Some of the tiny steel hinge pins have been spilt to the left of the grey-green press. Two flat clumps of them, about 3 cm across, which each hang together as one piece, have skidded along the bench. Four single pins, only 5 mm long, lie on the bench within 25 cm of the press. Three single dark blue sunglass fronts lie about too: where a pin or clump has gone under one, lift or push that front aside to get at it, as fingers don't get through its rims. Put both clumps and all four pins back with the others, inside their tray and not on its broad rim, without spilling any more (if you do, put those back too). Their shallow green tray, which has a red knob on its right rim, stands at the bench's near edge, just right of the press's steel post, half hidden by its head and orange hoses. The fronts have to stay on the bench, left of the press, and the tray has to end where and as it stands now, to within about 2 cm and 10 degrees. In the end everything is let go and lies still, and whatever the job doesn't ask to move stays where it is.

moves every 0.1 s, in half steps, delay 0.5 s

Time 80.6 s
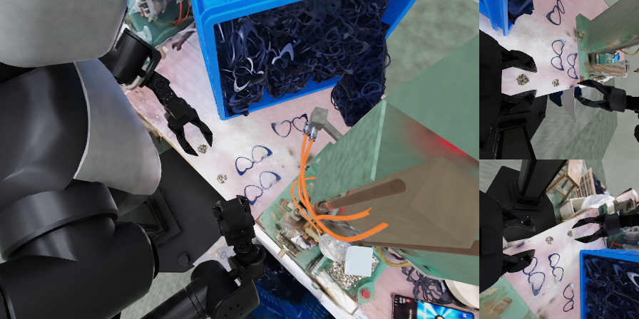C574 R491702279477574564595501532050e438624193 L469703318542572445421500439048e372619383

L497502501
hold
hold
hold
L501508494
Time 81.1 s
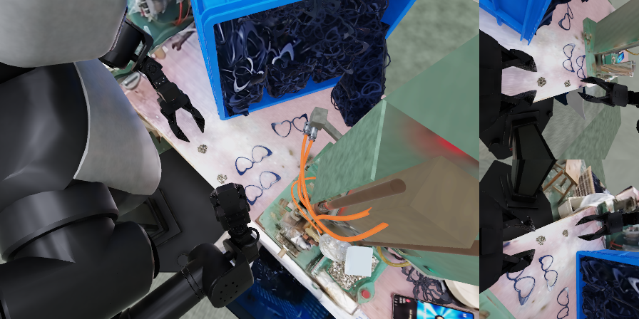C574 R489703286477573565595501532050e437627197 L464703326541573446420501440049e368611387

L507516488
R497510510 L515524477
R491520520 L520532472
R485530535 L519532470499498502500
R481534542501498498500 L517530473
R484532537 L514520483
R486528529 L507516492
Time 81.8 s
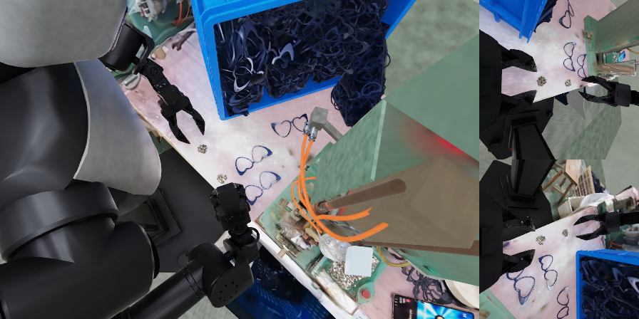C574 R489704286477573564595501532050e436628199 L465706324541574446420501440049e369614385

R494522515 L504512497
R498516508 L503512499
R501512503 L503508499
R501510503 L502508501
R501508498 L499508502
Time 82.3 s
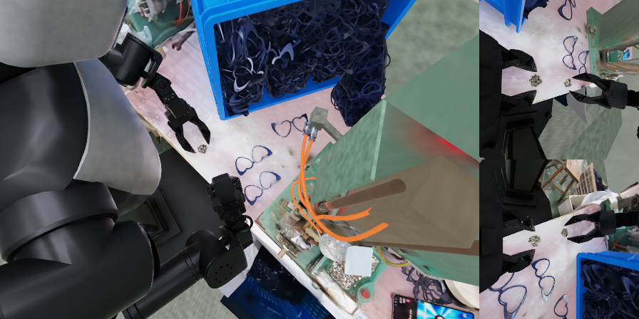C574 R485712294478573564594500533050e434631207 L468713320541574446420500440049e372621380

R500508496 L496508503
R498508495 L496508503
R498508495 L496508503
R500508496 L496508503
R500508496 L496508503
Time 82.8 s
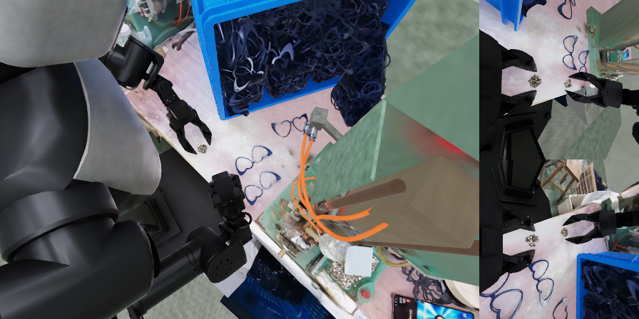C574 R485714296477573565594499534051e434633210 L469714319541573445420500440050e372622379

R498508495 L496508503
R498508495 L495508504
R500508496 L495508504
R500508496 L495508504
R498508495 L495508504
R498508495 L495508504
R500508496 L495508504
R498504495 L495504504
R498500495 L495500504
R500500496499500502460 L495502504502498501460
R499500497500500500460 L496502503500500500460
R501502498498500499460 L496504500500500500460
R502504497498500499468 L496504503501500503468
R502504497498500499468 L496504503501500503468
R500504496500500500468 L496504503502500501468
R500504496 L496504503
R500504496 L496504503
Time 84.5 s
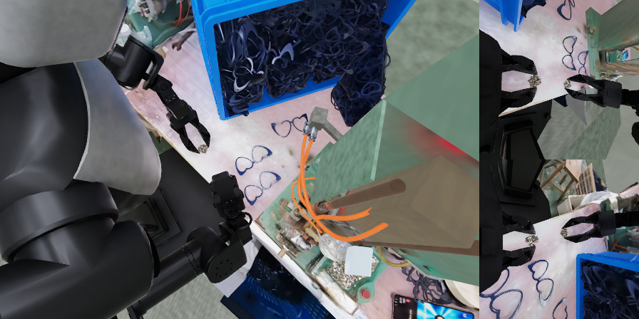C574 R485713295477572565594500534033e434633210 L469714319542573445420500440033e372622379

R501502498 L496504503
R501502498 L496504503
R500504496 L496504503
R500504496 L496504503
R501502498 L496504503
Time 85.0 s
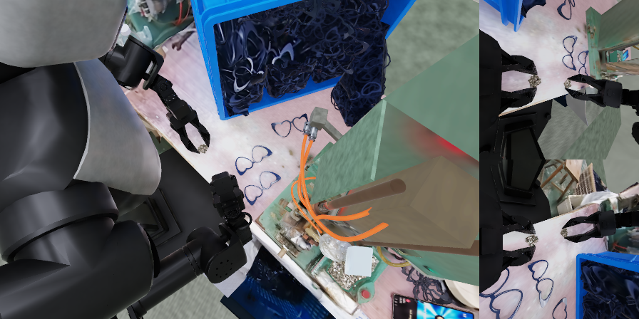C574 R485713295477572565594500534033e433632209 L469714319541573446420500440033e372622380

L496504503
R500504496 L496504503
R500504496 L496504503
R501502498 L496504503
R501502498 L496504503
R500504496 L496504503
R500490496 L496504503
R501478494 L496504503
R504450489500502500490 L495490504
R508428486500504500490 L493476508
R518436469500518500490e475468463 L499450502
R526456453498528499490e472458452 L508430493
R529470431496534500490 L529446464497498496490
R534470427497542498490 L547470439497496496490
R537472422496546500490e454444472 L571480402496496495490
